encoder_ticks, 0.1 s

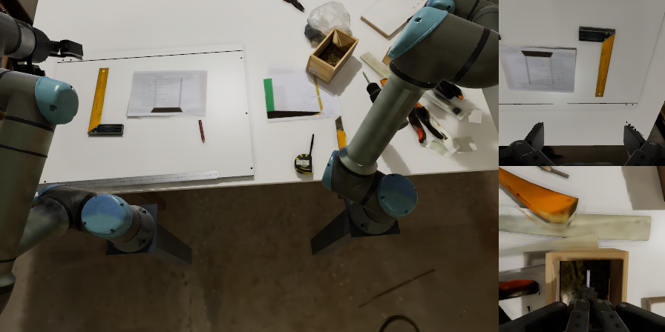R joints 56 -64 90 -116 -91 24, 602 -649 118, -1 1 -100, 84 54 0, 2. L joints 72 -127 113 -104 -82 -14, 372 460 428, 48 -1 -88, 2 100 0, 88. Camera -225 23 1115, 36 -2 -93, -7 -100 0
2683,1322,3069,728,1017,2321,2,2870,601,3330,866,1111,1886,88

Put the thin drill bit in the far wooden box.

2683,1324,3069,725,1017,2321,0,2870,601,3330,866,1111,1886,88
